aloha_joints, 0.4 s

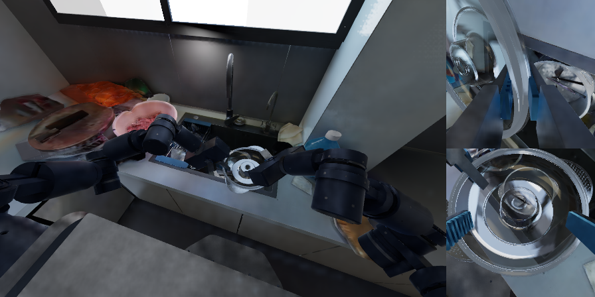R joints 156 -101 23 97 42 -93 -141, 473 -1 189, 37 42 -82, 77 -64 2, 91. L joints -123 -72 150 -117 -42 76 93, 475 116 117, 15 -60 -79, -19 77 -61, 11. Torso joints 503. Base. Head 17 50. Camera 149 24 661, 61 20 -77, 30 -95 -1
[-2.139, -1.258, 2.617, -2.047, -0.740, 1.330, 1.625, 0.12, 2.722, -1.755, 0.396, 1.695, 0.731, -1.625, -2.452, 0.99, 0.503, 0.000, 0.000, 0.000, 0.300, 0.879]

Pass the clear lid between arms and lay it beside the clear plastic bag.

[-2.139, -1.258, 2.617, -2.047, -0.740, 1.330, 1.625, 0.00, 2.664, -1.811, 0.356, 1.498, 0.672, -1.512, -2.536, 0.99, 0.503, 0.000, 0.000, 0.001, 0.299, 0.878]
